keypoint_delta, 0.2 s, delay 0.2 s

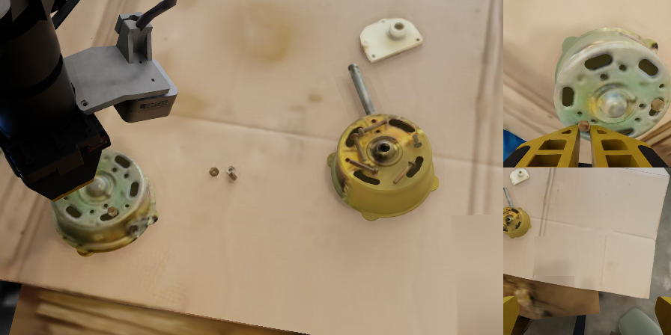R 273 395 272, 1 89 46, 100 1 -4, 94. L -186 655 394, -1 100 -3, 52 -2 -85, 6. Camera 705, -5 86 51, 100 6 0

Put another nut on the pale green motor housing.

R500500500 L500478497510502502495499528
